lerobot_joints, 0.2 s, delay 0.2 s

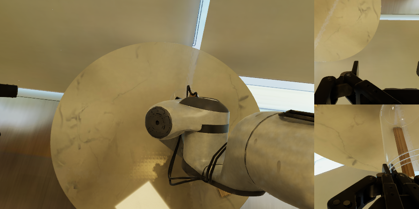R joints 15 1 14 -145 -68 145 119, 475 -128 155, 51 -31 -80, 53 84 1, 5. L joints 2 -63 8 -161 4 126 5, 349 366 399, 46 0 -89, 0 100 0, 88. Camera 70 -48 969, 45 6 -89, 13 -99 0
{"right_j1.pos": 15.2, "right_j2.pos": 1.2, "right_j3.pos": 14.0, "right_j4.pos": -144.6, "right_j5.pos": -68.4, "right_j6.pos": 144.7, "right_j7.pos": 119.2, "right_grip.pos": 6, "left_j1.pos": 1.5, "left_j2.pos": -62.5, "left_j3.pos": 8.3, "left_j4.pos": -160.6, "left_j5.pos": 3.8, "left_j6.pos": 126.2, "left_j7.pos": 4.5, "left_grip.pos": 100}

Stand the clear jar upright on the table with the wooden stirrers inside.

{"right_j1.pos": 13.5, "right_j2.pos": 2.0, "right_j3.pos": 15.6, "right_j4.pos": -144.7, "right_j5.pos": -69.5, "right_j6.pos": 146.2, "right_j7.pos": 118.7, "right_grip.pos": 0, "left_j1.pos": 1.5, "left_j2.pos": -62.5, "left_j3.pos": 8.3, "left_j4.pos": -160.6, "left_j5.pos": 3.8, "left_j6.pos": 126.2, "left_j7.pos": 4.5, "left_grip.pos": 100}
